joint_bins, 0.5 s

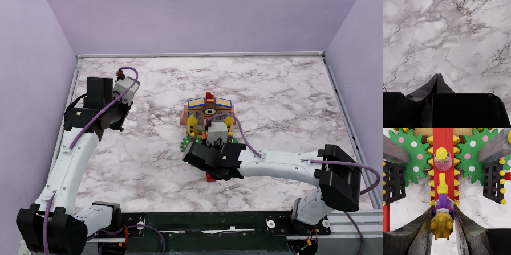R joints 69 92 63 -41 40 60, 202 -25 96, 69 1 -72, 1 -100 0, 23. L joints -9 66 66 -48 3 21, 297 271 202, 64 -14 -75, -42 -88 -20, 0. Camera -166 52 944, 50 -1 -87, -1 -100 0

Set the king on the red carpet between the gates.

130 131 122 137 132 131 0 128 128 128 128 128 128 0
